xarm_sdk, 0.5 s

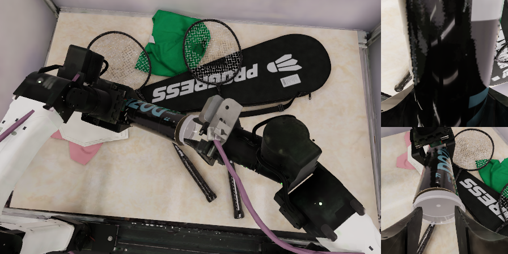R 267 13 302, 37 89 -28, 93 -38 3, 40. L 338 185 162, 24 -18 -95, 94 -20 27, 62. Camera 149 3 776, 25 3 -97, 10 -99 -1
right.set_servo_cartesian([266.9, 12.9, 302.4, 174.2, -73.5, 73.5])
right.set_gripper_position(395)
left.set_servo_cartesian([338.1, 184.5, 162.3, 164.1, 7.1, 75.9])
left.set_gripper_position(604)

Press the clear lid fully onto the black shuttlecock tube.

right.set_servo_cartesian([265.9, 17.0, 281.4, 180.2, -70.5, 67.8])
right.set_gripper_position(511)
left.set_servo_cartesian([338.0, 184.6, 162.1, 164.1, 7.1, 75.9])
left.set_gripper_position(200)
